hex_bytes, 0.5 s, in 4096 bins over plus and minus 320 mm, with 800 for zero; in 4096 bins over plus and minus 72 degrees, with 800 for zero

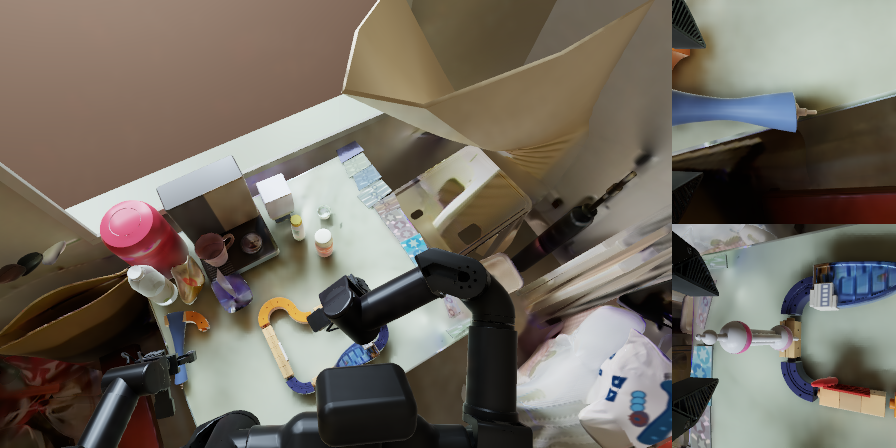R 83 1178 303, 32 93 19, -52 0 86, 71. L -532 1367 170, -17 94 29, -97 -10 -23, 99. Camera 1450, -1 91 42, 100 1 0

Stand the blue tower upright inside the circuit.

8008008008008008004E27F67FC84C8097F57FC617
